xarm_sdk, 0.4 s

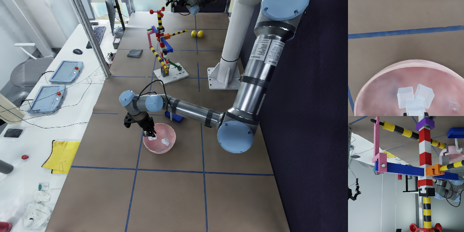R 446 -220 479, 47 86 -22, -88 48 1, 44. L 511 621 129, -30 8 -95, -5 -100 -7, 20. Camera 360 1117 1016, 3 -58 -82, -100 -4 -2
right.set_servo_cartesian([445.9, -220.1, 478.9, 178.0, 77.4, -120.6])
right.set_gripper_position(427)
left.set_servo_cartesian([511.3, 621.1, 129.1, -175.8, 17.9, -1.8])
left.set_gripper_position(193)

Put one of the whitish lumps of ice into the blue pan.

right.set_servo_cartesian([445.8, -220.3, 479.1, 178.1, 77.4, -120.7])
right.set_gripper_position(431)
left.set_servo_cartesian([512.8, 620.8, 177.5, -175.8, 17.6, -1.8])
left.set_gripper_position(0)
